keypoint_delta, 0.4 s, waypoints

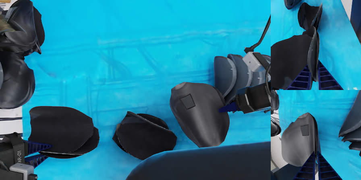R 218 700 155, -60 80 1, 78 59 23, 8. L -212 720 57, 68 67 30, -4 44 -90, 16. Camera 849, 0 96 28, 100 0 0

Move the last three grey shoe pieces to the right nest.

R527546485506505497493495494 L519543471501495506505506476
